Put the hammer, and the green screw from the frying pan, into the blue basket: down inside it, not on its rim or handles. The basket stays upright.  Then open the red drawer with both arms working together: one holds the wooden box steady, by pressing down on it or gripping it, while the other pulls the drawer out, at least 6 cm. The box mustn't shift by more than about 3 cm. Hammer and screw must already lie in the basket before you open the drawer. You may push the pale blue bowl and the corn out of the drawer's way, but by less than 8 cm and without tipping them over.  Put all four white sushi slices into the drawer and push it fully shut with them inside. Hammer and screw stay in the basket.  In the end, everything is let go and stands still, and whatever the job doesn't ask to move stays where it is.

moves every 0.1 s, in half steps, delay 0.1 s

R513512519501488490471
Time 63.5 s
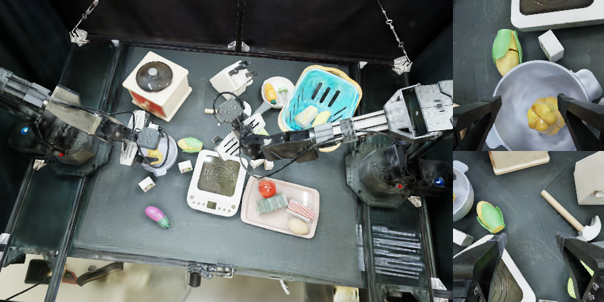C570 R503693338451568555573497568061 L458703327554584506521480596062

R527522534503476482471
R538524555502472478483
R543520565502472478500
R543520561502470476500
R540518553502472478500
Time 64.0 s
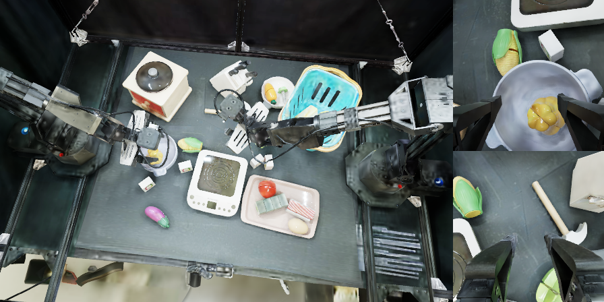C570 R510700347454576546553482583033 L458703327554584506521480596062

R527510536499480486500
R522508530499484490500
R518506527499484492500
R516502527499486492500
R514500525500490494500
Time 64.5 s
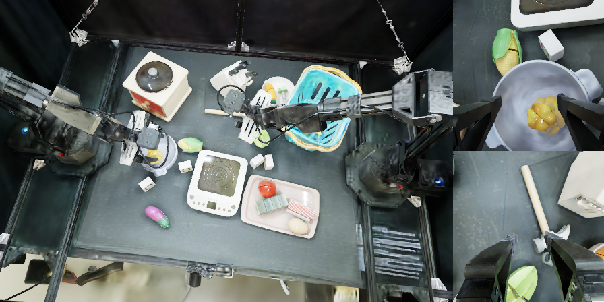C570 R516705354457581540537476590033 L458704327554584506521480596062

R512500521500494496500
R509498517502494496500
R507498514502494498500
R509502513500494496500
R507500516500492496500
